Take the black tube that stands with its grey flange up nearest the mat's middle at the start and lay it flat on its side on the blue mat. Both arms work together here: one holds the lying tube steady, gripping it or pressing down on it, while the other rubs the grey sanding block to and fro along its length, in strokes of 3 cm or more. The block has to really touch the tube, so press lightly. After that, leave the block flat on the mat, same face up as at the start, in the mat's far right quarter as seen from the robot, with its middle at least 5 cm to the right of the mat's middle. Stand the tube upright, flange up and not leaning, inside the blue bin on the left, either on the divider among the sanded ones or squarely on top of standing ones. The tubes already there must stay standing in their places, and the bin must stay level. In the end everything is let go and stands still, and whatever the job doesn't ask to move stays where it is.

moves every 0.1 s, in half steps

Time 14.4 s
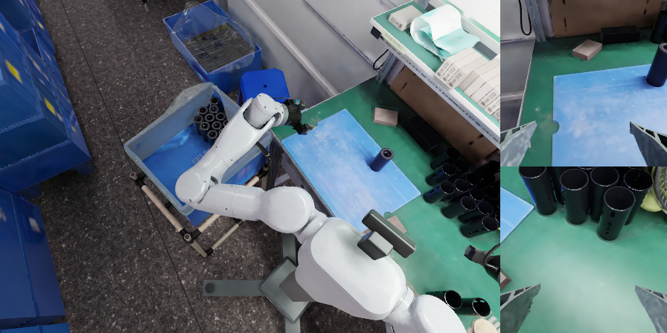C564 R673720283527583549588500452079e630664177 L555716406577556531535504407079e459695328

L513500493501508506500
L528500487500518513500
L549502477501530521500
L562502473502536527500
L569504470504540531500
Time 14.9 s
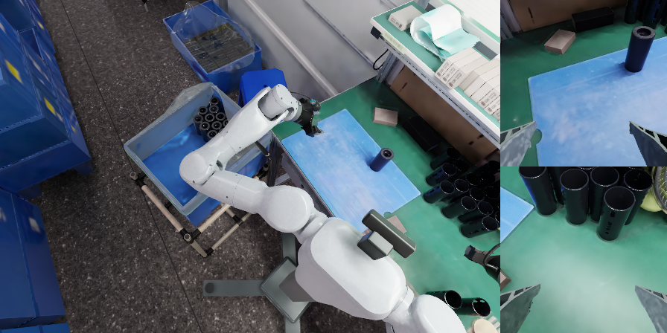C564 R673720283527583549588500452079e630664177 L566717400572568515513508401079e463687340

L570504469505540532500
L572504467505540532500
L573504469506540531500
L575504470508538532500
L573506469510538533500
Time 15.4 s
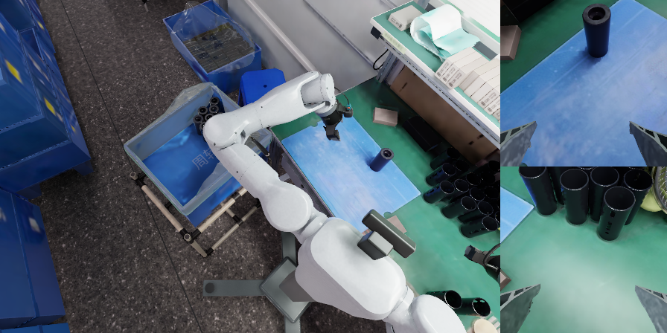C564 R673720283527583549588500452079e630664177 L583718392551586498475512404079e481673362

L574506467512538533500
L574508467514536534500e614418549
L576506465515536532500e624410537
L572502473520534533500
L572506473520534533500
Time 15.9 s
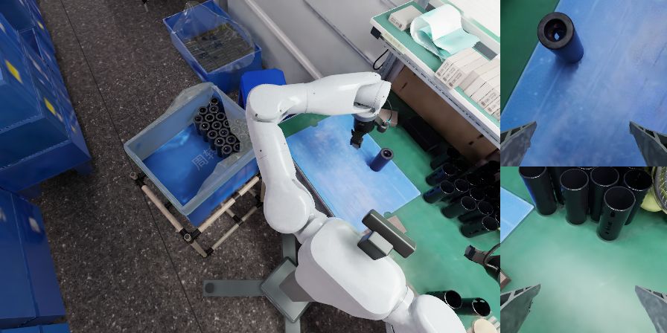C564 R673720283527583549588500452079e630664177 L599720385526597497446512417079e508656373

L575510470521534532500
L573512469522534533500
L573514466525534533500e649446460
L573514469526532531500e647452443
L572510473529530531500
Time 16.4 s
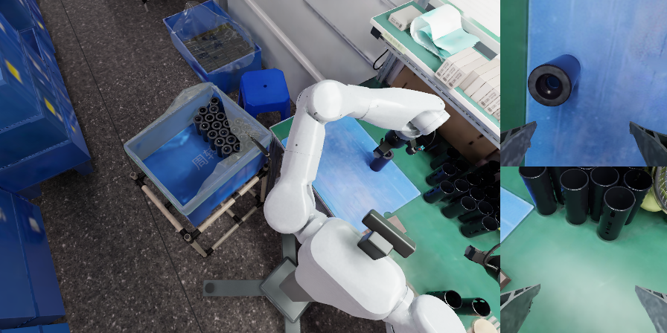C564 R673720283527583549588500452079e630664177 L619723376497599516420507441079e546643364

L572510473531530529500
L573514469531530529500
L554514476523522523500e597498419
L538510481514514514500e566496432
L517498501511506506500
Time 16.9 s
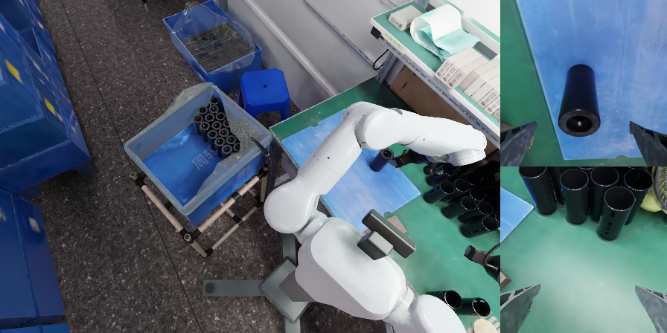C564 R673720283527583549588500452079e630664177 L632726371483592536409500458079e570642348

L507496501
hold
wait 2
L499508507
L496520512
L491538518
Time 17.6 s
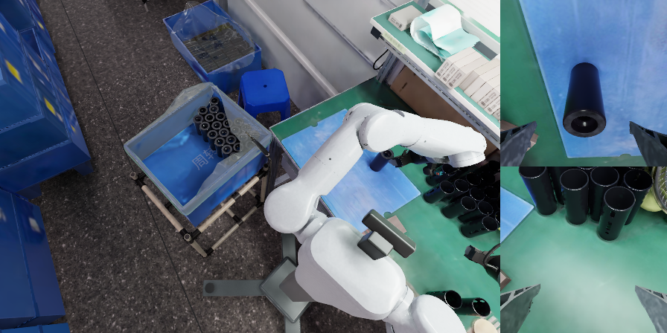C564 R673720283527583549588500452079e630664177 L633728372484591537409501459079e572643347

L486550524e502512507
L482556526e505514507
L482554526
L485548519
L486540517
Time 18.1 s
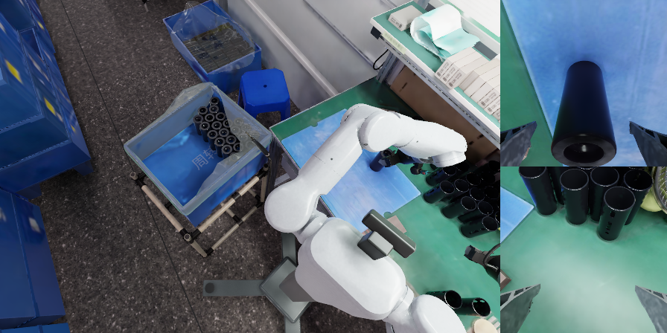C564 R673720283527583549588500452079e630664177 L630740378484591537409501459079e572646350

L490528513
L492520507
L495510503499500502460
L496504502500500500460
L498502503500500500460
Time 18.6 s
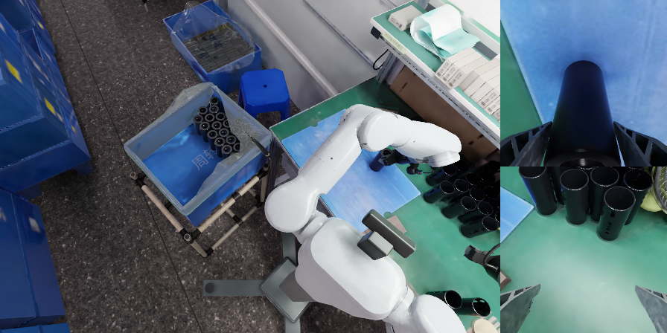C564 R673720283527583549588500452079e630664177 L629742380483591537409500459051e572648351

L499502502500500500460
L497502500500500500460
L497502500500500500460
hold
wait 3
L496482499494498498490
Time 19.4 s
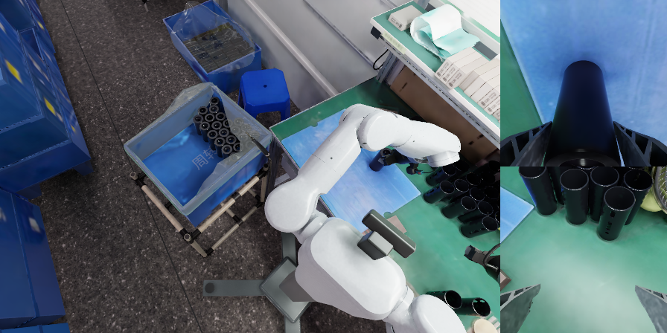C564 R673720283527583549588500452079e630664177 L629742380483592537409500459051e570648352

L491464498488496496490
L484460498476492486490
L474472495466488478490
Re496480502 L467482497460486476490
Re496476502 L468486495460486476490
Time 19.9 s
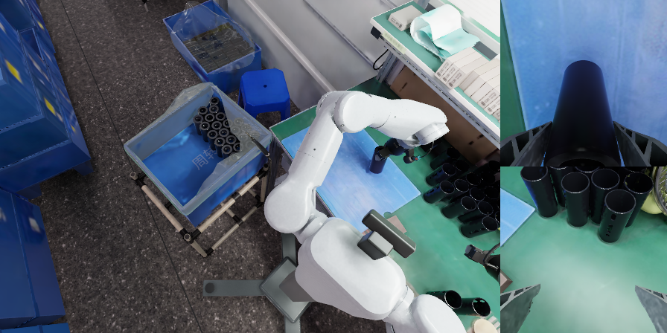C564 R673720283527582550588500452079e630663177 L622737378495599510413500451051e555645362

R501504496 L468492498461486475490
L470496496461488475490
L468502495460486473490
L468506495460486473490
R480504512499508502500e509480512 L467512497463486473490
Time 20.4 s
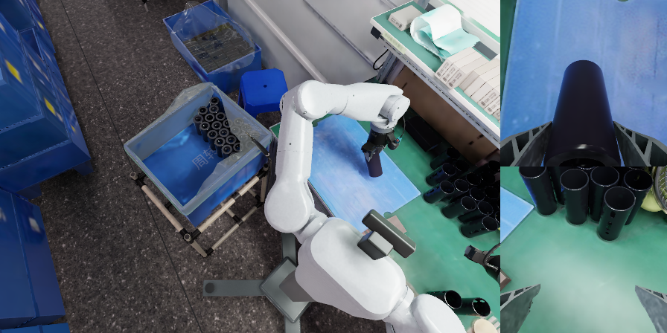C564 R673720284528583549587500451079e632663178 L615738376519595476419501442051e532652372

R463508522496516505500e524488519 L470514496464486472490
R427520537491522508500 L468518495462488470490
R407524554491528511500 L470520496462488470490
R387526566492532514500e632692630 L468526498464488472490
R372528572492536517500e630636658 L470528499465488470490
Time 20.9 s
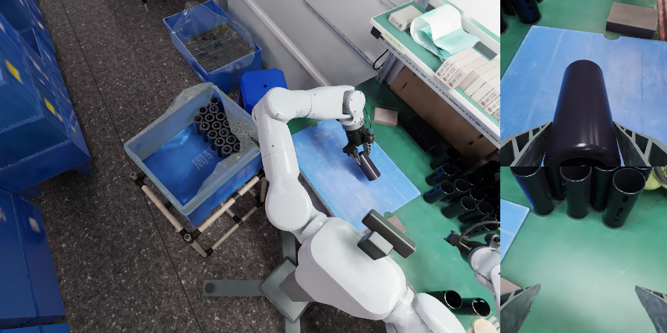C564 R661724291534586537572501431079e646673190 L607742374545574450425502434051e515665376

R354528579490538520500e626514701 L470532502465486470490
R350518580483540515500e606396737 L470536502465486470490e476536499
R354514576477546507500e585348773 L470546502467488471490e494536501
R357518568468554502500e554322800 L466560504470488474490
R390516549468548492500e518332768 L476554501481492485490
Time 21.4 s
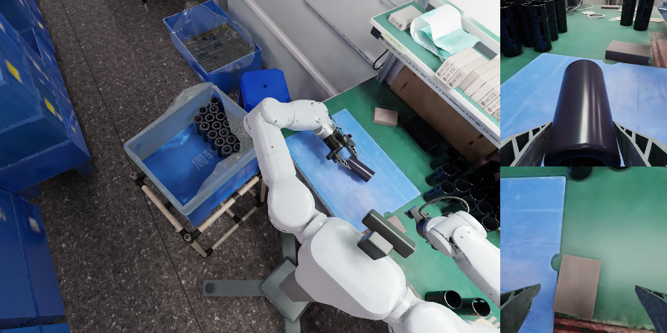C564 R633730307523594525550511414079e662672224 L601752374567542439432501426051e510675376

R426510533473538486500e487366711 L488544503494496498490
R467500522487514487500e477426609 L502522501e533496506
R490496513498500493500 L503516500e532490505
R498498503 L503506502
L502504504
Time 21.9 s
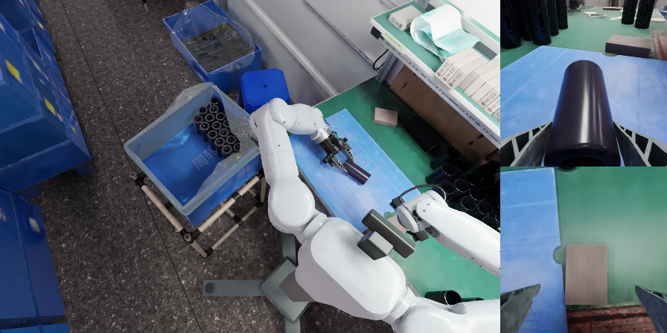C564 R626730311532594513540500408079e661657247 L600757374568540439433500426051e514676377

L500502503
L500502503
L500502503
L500502503
L499502502
L499502502
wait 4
R503520502 L499504502
R506538502 L499504502
R510570500 L499504502
R513590503 L497506500e526486503
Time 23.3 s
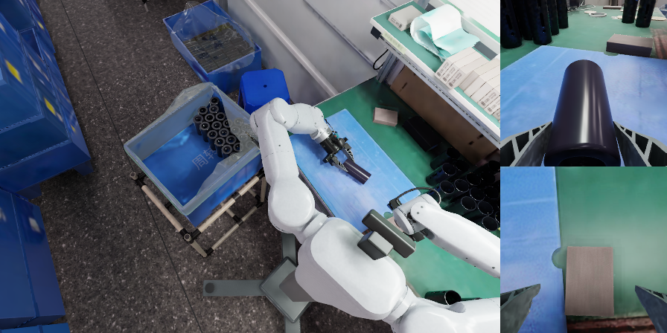C564 R628739312532593515540501408079e661661249 L601757374568540439433501426051e515676377

R508600499 L497506500e530484504
R504600498 L496506499
R501582496 L497506498
R499564494 L497506498
R500540497 L497506498e517494501
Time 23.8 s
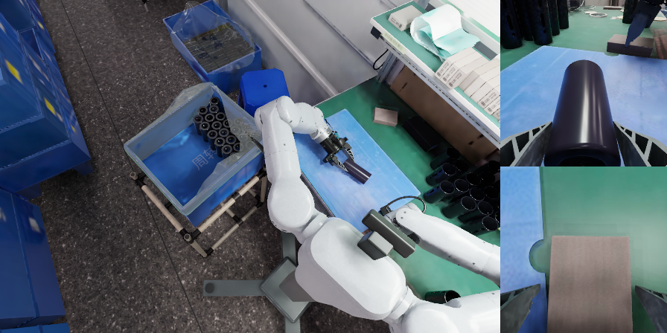C564 R629759312532594514540500408079e662669254 L601757374568540439433501426051e519673377

R500526497 L497506498e520492500
R501512498499500502460e499494504 L496506499
R501506498499500502460e499490502 L497506498
R504500501501500498460 L497506498
R504500501501500498460 L497506498
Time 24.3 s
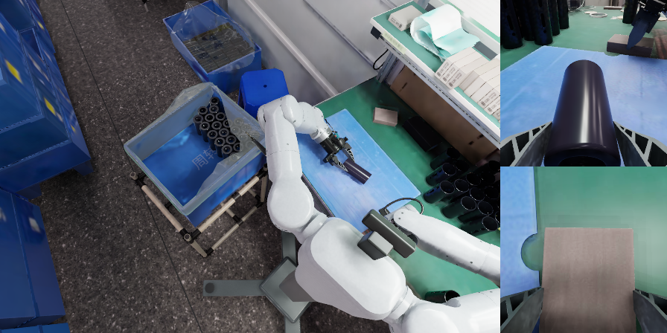C564 R628761312531594514540500408062e661669255 L601757374568540439433501426051e520672377

R502500501500500500460 L497506498
R502500501500500500460 L497506498
L497506498
L497506498
L497506498
L497506498
L497506498
L497506498
L497506498
L497506498
L497506498
L497506498
L497506498
L497506498
L497506498
R500484500500488500490 L497504498
R500468500500478500490 L497502498
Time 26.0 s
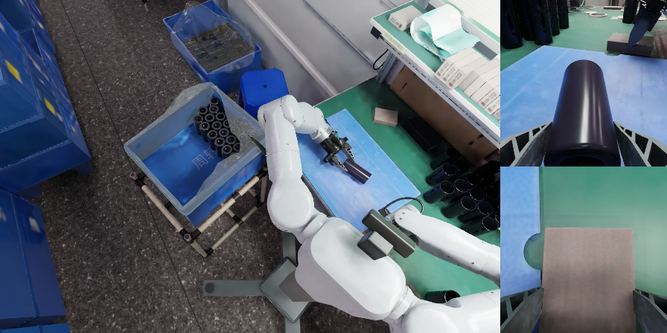C564 R629760312530594515545500411062e662668253 L601757374568540439433501426051e521672377

R500446503500466500490 L497502498
R501432506502456501490 L497502498
R500436520503452500490 L495502496
R501448531503454500490 L497502498
R496466550503452500490 L497502498e513496500
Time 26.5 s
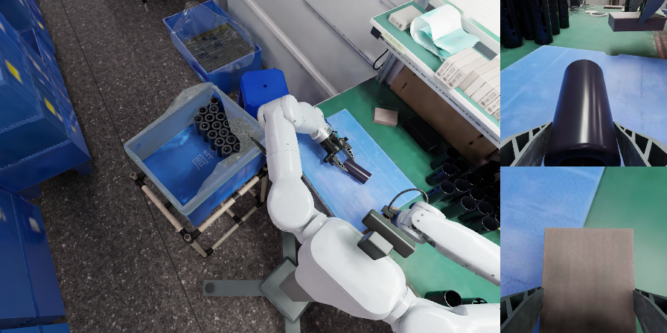C564 R627747317521594526578500437062e662660244 L601757374568541439433501426051e521672377

R496476566503454500490 L497502498e513494500
R494486572501454498490 L495502496
R492490575501452498490 L495502496
R490492574500452500490e496510535 L495502496
R490492574500452500490e497516536 L497502498
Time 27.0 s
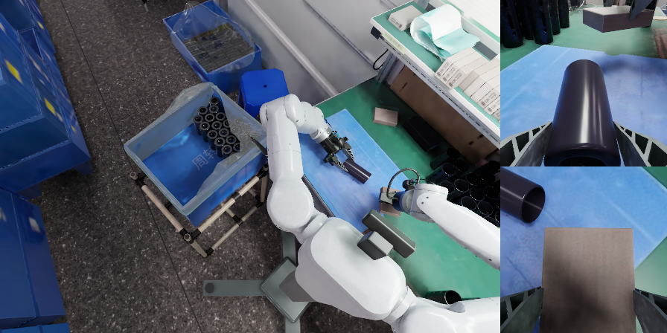C564 R625743335508594533597500478062e661660250 L601757375568541439433501426051e522671377

R487494574500452500490 L497502498
R487496574500452500490 L497502498
R483498570499452502490 L498502496
R478500567499454502490 L498502496
R468502564499452502490e479506560 L497502498
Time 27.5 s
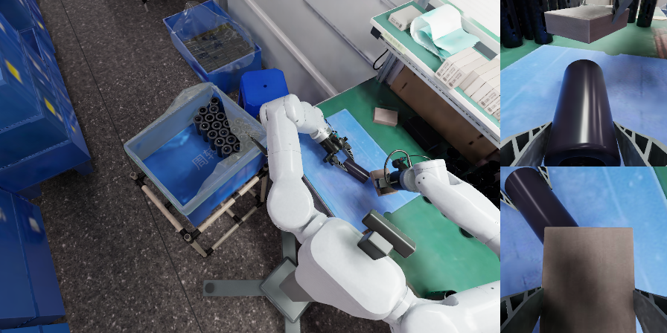C564 R621742353492594534597500523062e658664262 L601757375568541439433501426051e522671377

R460504560499452502490e469492565 L497502498
R457506555498452499490
R451508553498452499490
R445512551500452500490
R445512551500452500490e432466576
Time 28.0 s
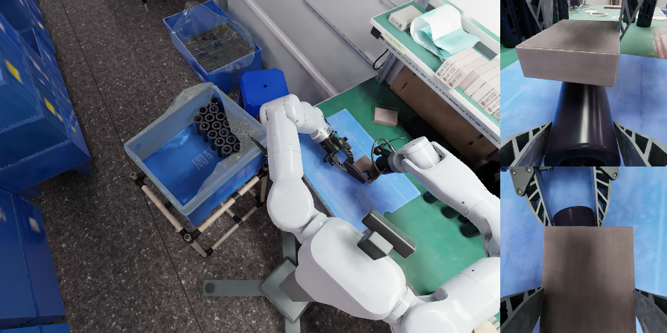C564 R609744367477593527578501563062e649662278 L601757375568541439433501426051e522671377

R457508538500464497490e439468561
R478502528501476493490
R487500513500488497490
R496502505
hold
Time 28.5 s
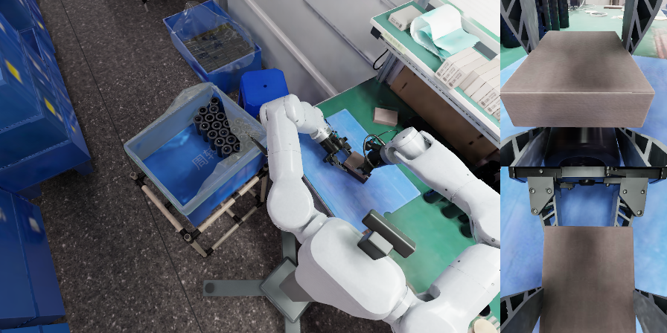C564 R604745371475594523567500574062e641658286 L601757375568541439433501426051e522671377

hold
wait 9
R500510500
R498522499
R498522499
R498516499
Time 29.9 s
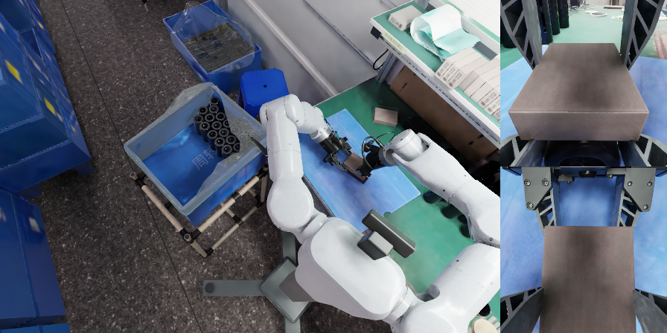C564 R604748371475594523567500574062e641660286 L601757375568541439433501426051e522671377

R509506492
R519502482
R536502467
R548502459
R544502463
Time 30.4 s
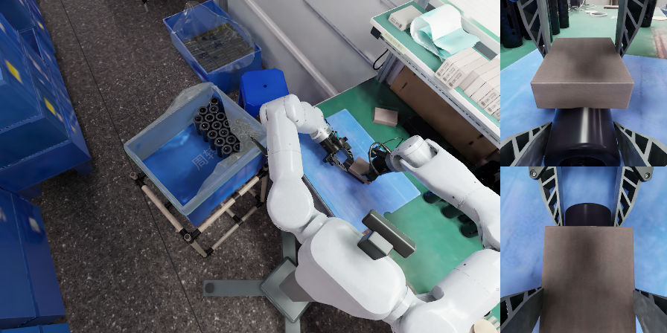C564 R610748366475594523567500574062e645659282 L601757375568541439433501426051e522671377

R535502472
R509500492
R489500507
R468500528
R455502538
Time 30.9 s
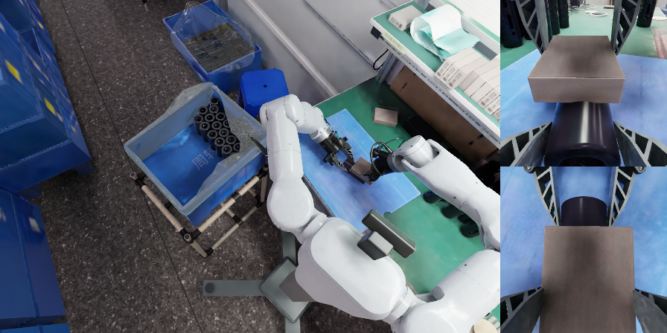C564 R610748367475594523568499574062e645659282 L601757375568541439433501426051e522671377

R457502532
R464502523
R488502503
R508502486
R530502468
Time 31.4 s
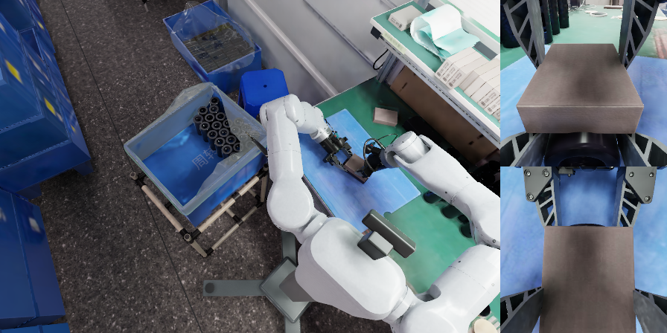C564 R606748369475594523567500574062e643660285 L601757375568541439433501426051e522671377

R545500459
R544502463
R534502470
R509500492
R491500508
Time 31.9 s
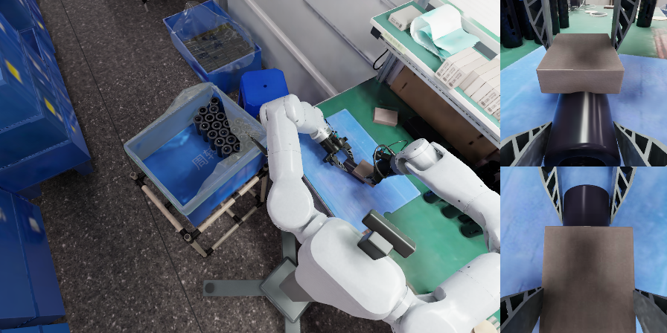C564 R613748364475594523567500574062e647658279 L601757375568541439433501426051e522671377

R469500526
R453502537
R457502532
R466502524
R490502503
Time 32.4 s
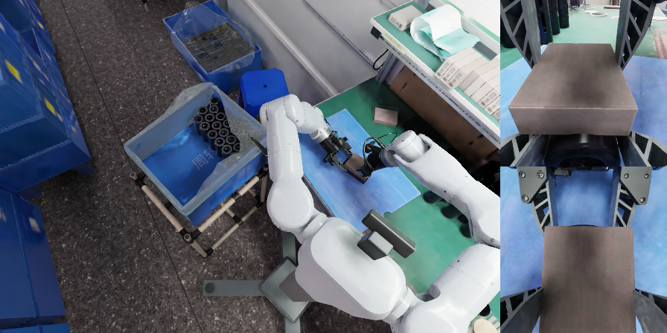C564 R605748371475594523567499574062e642660285 L601757375568541439433501426051e522671377

R507502485
R530502468
R545500459
R544502463
R534502470
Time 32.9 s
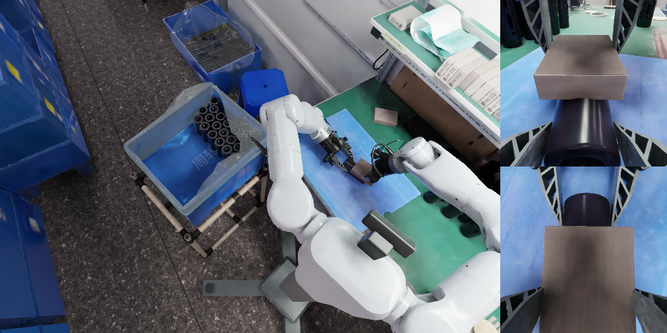C564 R612748364475594523567500574062e646659281 L601757375568541439433501426051e522671377

R509500492
R491500508
R469500526
R453502537
R456502534
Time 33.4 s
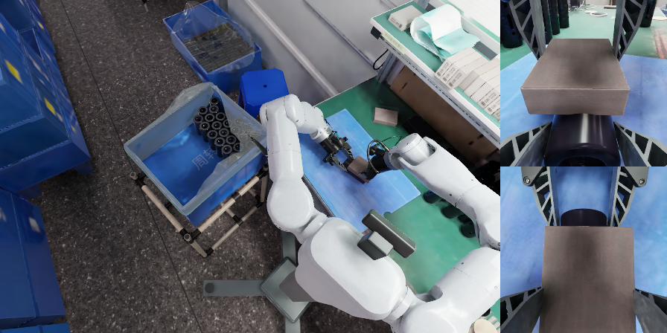C564 R607748369476594523568499574062e644659283 L601757375568541439433501426051e522671377

R466502524
R490502503
R508502486
R530502468
R545500459
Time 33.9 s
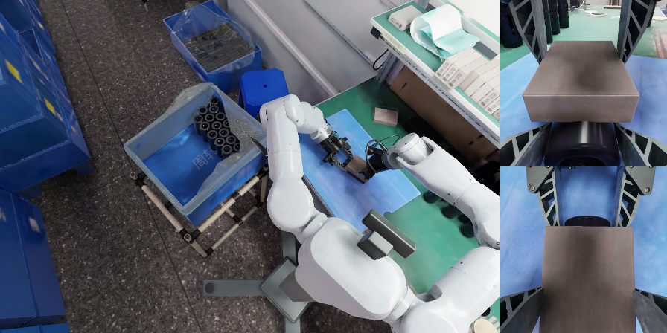C564 R608748368475594523567500574062e644659283 L601757375568541439433501426051e522671377

R543502462
R534502470
R519500482
R509500492
R502500497
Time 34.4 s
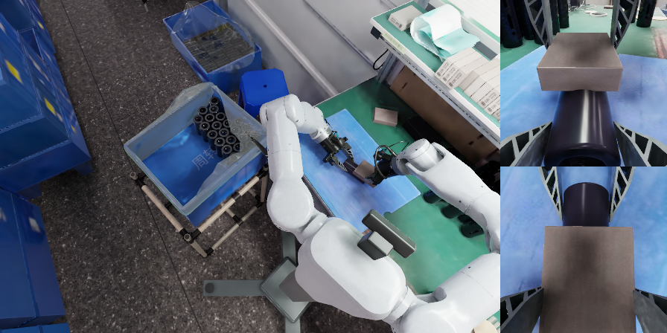C564 R613748363475594523567500574062e648658278 L601757375568541439433501426051e522671377

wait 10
R506486499
R511470499
R544478496
R573494494
R592510493
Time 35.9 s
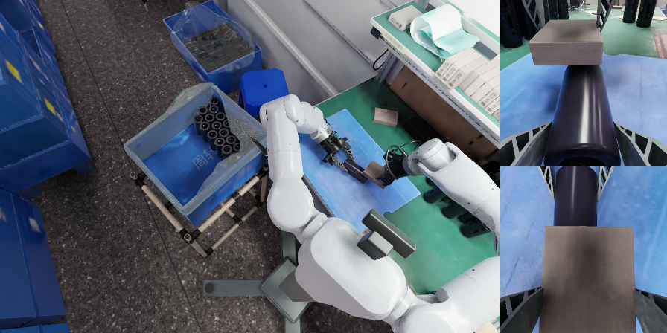C564 R623746361475594522567500575062e649657276 L601757375568541439433501426051e522671377

R589516494
R563544494
R541570497
R515564497
R503546500
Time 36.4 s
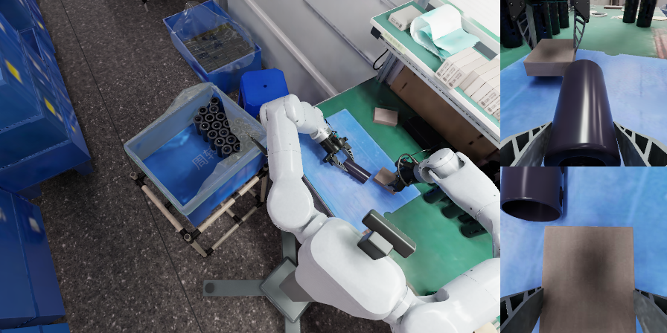C564 R635757359475594523567500574062e651662275 L601757375568541439433501426051e522671377

R496526505
R498518503
R499508504
R499504504
R499500504
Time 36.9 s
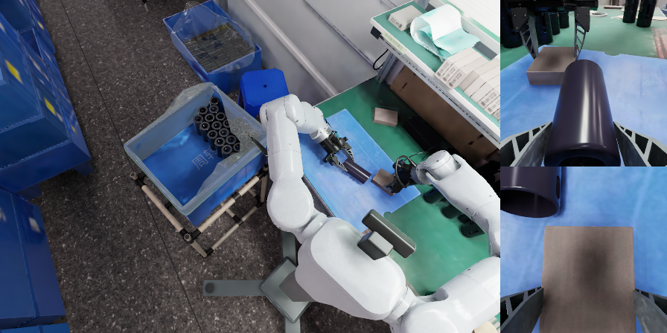C564 R635760359475594523567500574062e651664276 L601757375568541439433501426051e522671377

R499500504
R499500504
R499500504
hold
R500500503502500501517
R499500502502500501517
R500500500500500500515
hold
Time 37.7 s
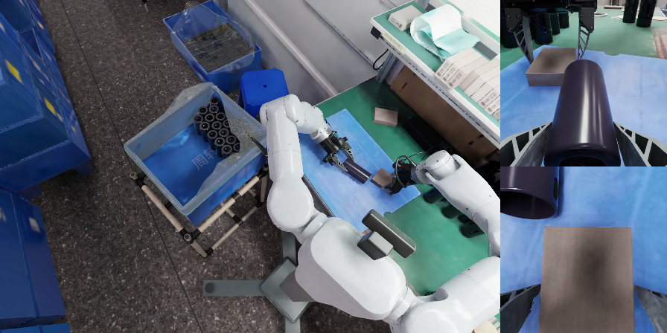C564 R635760360475594523567500574078e651664275 L601757374568541439433501426051e522671377

hold
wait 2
R504482495
R509464492
R521436486
R528420481
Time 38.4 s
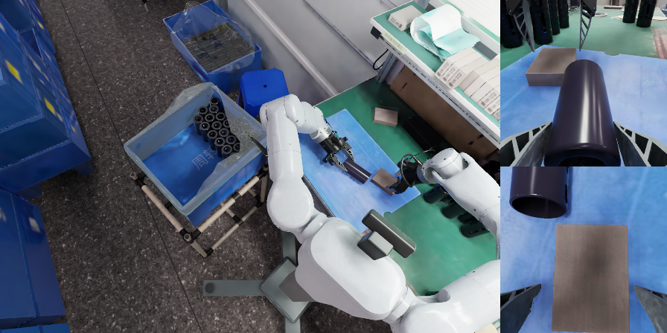C564 R637752357474594522567501574078e652660272 L601757374568541439433501426051e522671377

R537414476
R542418469
R538436471
R533454478
R518476486
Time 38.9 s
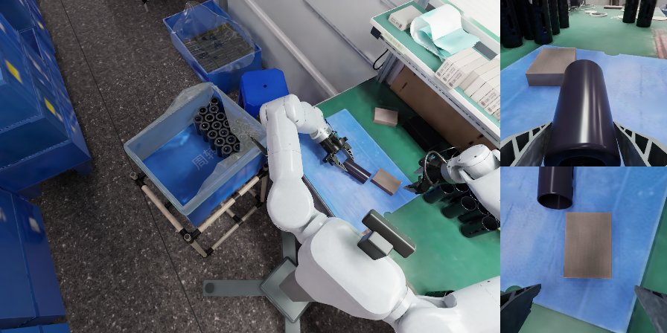C564 R645737351475594523567500574078e654651264 L601757374568541439433501426051e522670377

R509492495
hold
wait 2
L497476498
L494450498
L463426512511492511490
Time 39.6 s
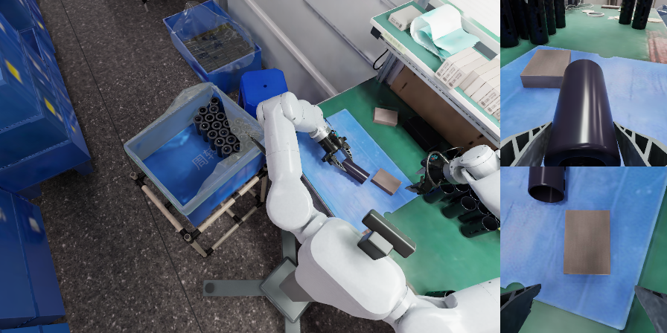C564 R645736350475594523567500574078e654651263 L598754373566542438433498426051e520668377

L431416522521484522490
L414412529524478524490
L412416528525478523490
L405426527524478524490e383440416
L399432528525476527490e417426412
